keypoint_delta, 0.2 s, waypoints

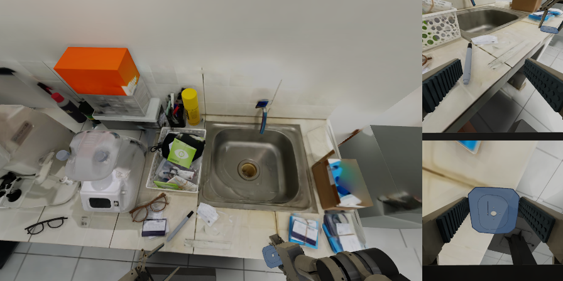R 216 723 -61, 0 100 2, 29 2 -96, 63. L -138 673 -60, 69 42 59, 65 0 -76, 75. Camera 729, -1 88 47, 100 1 0

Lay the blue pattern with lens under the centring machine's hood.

R500497500501501495499501504 L500500500503500496497500503
